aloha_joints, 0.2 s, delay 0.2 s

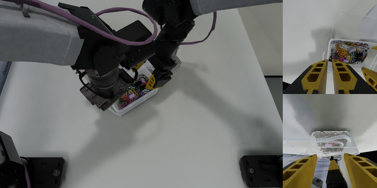R joints 40 119 81 -46 -36 97, 244 23 54, -31 50 -81, -82 -57 -4, 61. L joints -55 90 54 -50 -9 -98, 175 104 63, 16 4 -99, 68 -73 8, 10. Camera -60 30 513, 48 -1 -88, -1 -100 0
[-0.954, 1.579, 0.944, -0.881, -0.157, -1.708, 0.10, 0.699, 2.080, 1.422, -0.808, -0.626, 1.691, 0.64]

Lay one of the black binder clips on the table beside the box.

[-0.953, 1.591, 0.945, -0.865, -0.157, -1.708, 0.09, 0.698, 2.113, 1.403, -0.813, -0.539, 1.681, 0.66]
